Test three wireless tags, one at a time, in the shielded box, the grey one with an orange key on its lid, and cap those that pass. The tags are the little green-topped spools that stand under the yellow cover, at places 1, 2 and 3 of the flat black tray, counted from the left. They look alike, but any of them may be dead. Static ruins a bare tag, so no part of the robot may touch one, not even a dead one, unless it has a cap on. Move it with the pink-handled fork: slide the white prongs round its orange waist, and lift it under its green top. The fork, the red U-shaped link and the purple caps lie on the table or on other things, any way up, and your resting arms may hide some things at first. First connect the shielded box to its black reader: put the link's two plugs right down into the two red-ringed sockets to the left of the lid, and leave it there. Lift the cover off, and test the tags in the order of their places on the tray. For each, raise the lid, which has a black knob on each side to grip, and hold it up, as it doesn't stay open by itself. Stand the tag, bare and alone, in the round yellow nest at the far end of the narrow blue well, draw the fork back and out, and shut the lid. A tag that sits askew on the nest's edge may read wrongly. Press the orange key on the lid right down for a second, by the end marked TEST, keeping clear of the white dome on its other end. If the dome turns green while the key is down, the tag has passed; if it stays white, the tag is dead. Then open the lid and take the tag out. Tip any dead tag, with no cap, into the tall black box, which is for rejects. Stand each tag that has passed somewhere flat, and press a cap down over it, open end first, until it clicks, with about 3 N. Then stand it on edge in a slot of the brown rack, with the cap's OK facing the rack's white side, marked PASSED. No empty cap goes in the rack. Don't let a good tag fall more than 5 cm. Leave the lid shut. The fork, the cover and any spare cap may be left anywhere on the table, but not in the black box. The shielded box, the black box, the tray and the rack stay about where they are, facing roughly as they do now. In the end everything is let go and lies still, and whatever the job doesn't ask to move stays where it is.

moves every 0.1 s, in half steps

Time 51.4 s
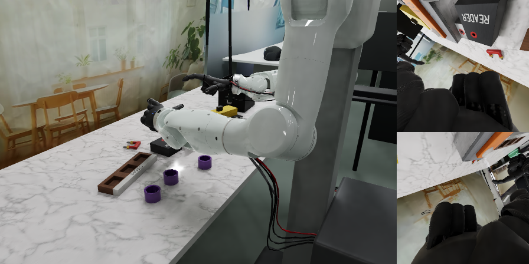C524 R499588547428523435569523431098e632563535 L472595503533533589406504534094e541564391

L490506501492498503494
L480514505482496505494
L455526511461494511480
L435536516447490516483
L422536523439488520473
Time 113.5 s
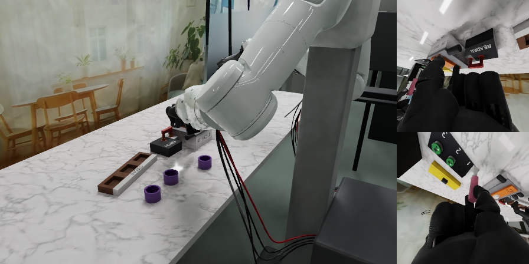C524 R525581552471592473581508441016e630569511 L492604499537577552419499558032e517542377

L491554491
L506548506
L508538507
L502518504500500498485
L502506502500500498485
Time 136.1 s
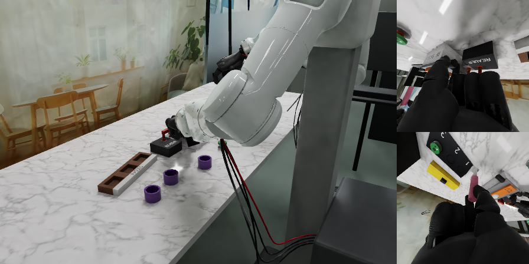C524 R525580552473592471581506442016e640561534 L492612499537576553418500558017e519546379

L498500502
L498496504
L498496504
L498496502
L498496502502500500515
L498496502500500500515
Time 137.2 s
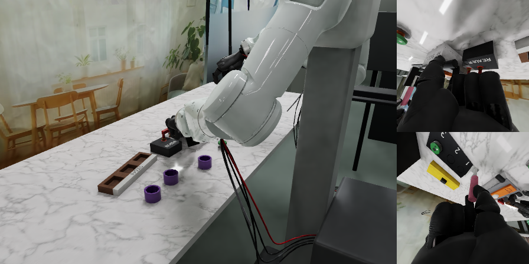C524 R525580552473592471581506442016e640561534 L492612499538576553419500558030e519546379

L496476494
L496460498498500502500
L500448502
L520456533496500506489
L536474557491500509489
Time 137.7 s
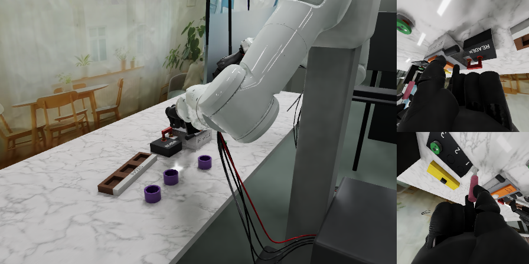C524 R525580552473592471581506442016e640561534 L493604502535580550418500557025e518545379

L557484576489502507484
L557484578489500507490e504544566
L542498561494500506494e508536555
L531514542498502502500
L511530515
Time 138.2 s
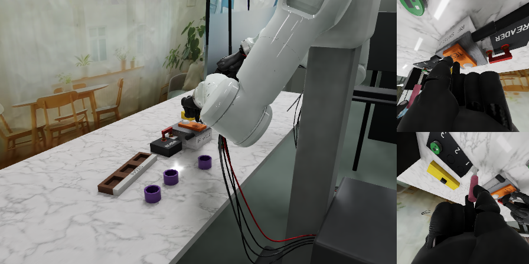C524 R525580552473592471581506442016e640561534 L503604516531584545418500558007e518553391

L506532504
L500528498
L504526498
L504520498
L504516498
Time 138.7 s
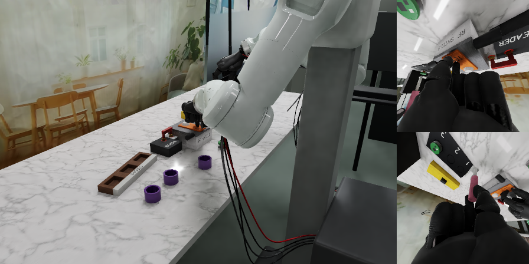C524 R525580552473592471581506442016e640561534 L503608516530584545418499557007e519554392

L504512498
L504510498
L504510496
L504510496
L504510496
L504510496
L504510496
L504510496
L504510496
L504510496
L504510496
L504510496
L504510496
L504510496
L504510496
L504510496
L502500496
L502492496
L499474490
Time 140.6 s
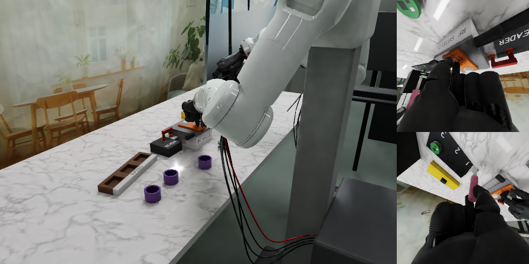C524 R525580552473592471581506442016e640561534 L503607516531584544418500558007e519553391

L493462483
L473468458506498496514
L456476437513498493514
L447500418511498493521
L451506423511500493516
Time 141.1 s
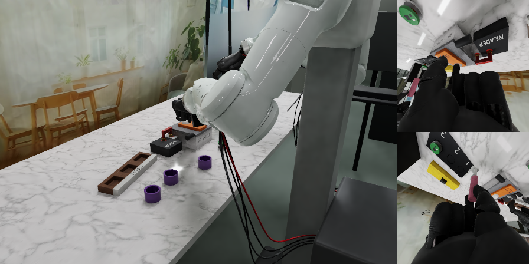C524 R525580552473592471581506442016e640561534 L496600504536578551418499558027e518547380

L464524441506500494511
L473536460502498496505
L493546483
L500554498
L510546507
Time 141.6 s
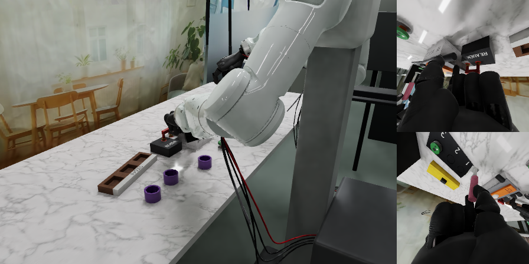C524 R525580552473592471581506442016e640561534 L491609498537576554418499557033e520545377

L510534505
L504518500500500500485
L504508500500500500485
L502504498498500500493
L502504498
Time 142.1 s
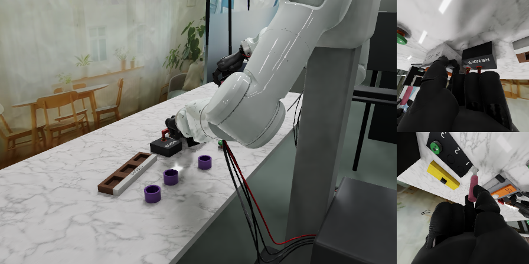C524 R525580552473592471581506442016e640561534 L492612498537576553418500557020e521547379

hold
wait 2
L502500500500500500487
L502500500500500500487
hold
hold
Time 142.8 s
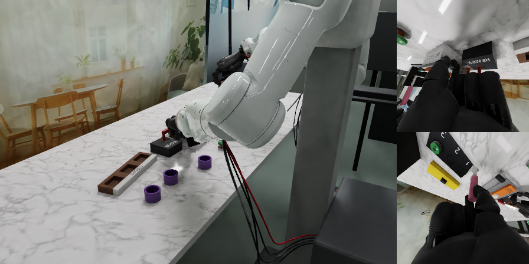C524 R525580552473592471581506442016e640561534 L492612498537576553418500557015e521547378

hold
L500492500
L500482502
L496462504
L494446506
L485436511
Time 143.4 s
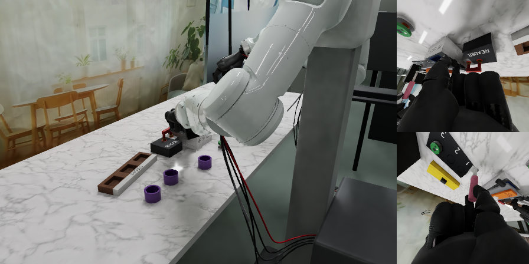C524 R525580552473592471581506442016e640561534 L491605499537576553418501557014e519545377

L479436515
L470436522
L464438526
R493500483 L456442531
R486500467 L450446535
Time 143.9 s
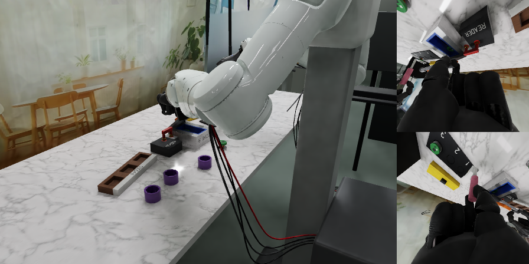C524 R525581551473592472581506442016e639562533 L485592504538577552418501558014e515543380

R471498428 L445456536502500502504
R461496401 L443464536e485514541
R452494378 L454478529e490514535
R450494374 L467488520
R448498382 L481496509
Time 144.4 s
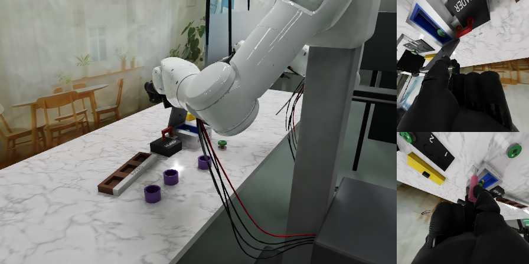C524 R515580527472592473581507441016e628567526 L475585511537577553418500558014e512545387

R447502394 L492500503
R443508428 L496502500
R439512452 L498502500
R453512479
R469508486
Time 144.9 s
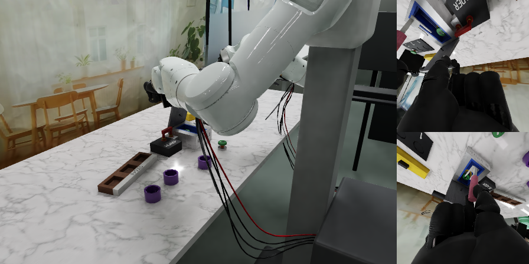C524 R502583514473592471581506442016e616569519 L474585511537576553418500558014e511545388

R484504495
R494500498
hold
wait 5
R498510498
R498522500
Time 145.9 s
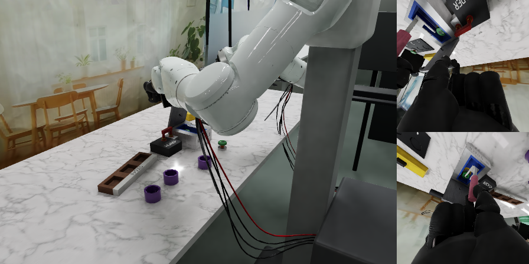C524 R501584514472592471581507442016e615569519 L474585511537576553418500558014e511545388

R502546502
R506562502
R508558501
R506546500498498496490
R498524504500498498490
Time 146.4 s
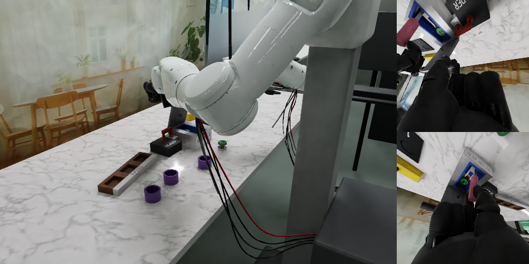C524 R501594514473592471582506443016e617569519 L474585511537576553418500558014e511545388

R491512511
R479504517504500504490
R470502522506500506490
R477504518504500504490
R483502517504502504490
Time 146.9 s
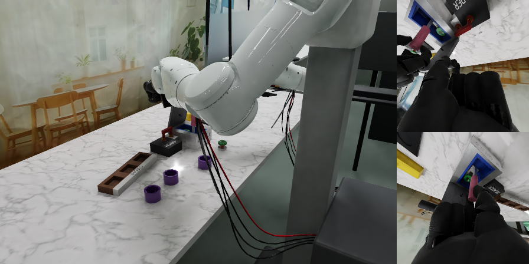C524 R496596518469592474582511443016e615569520 L474585511537576553418500558014e511545388

R491502509
R498502504
R500496502
R500490502
R502480498
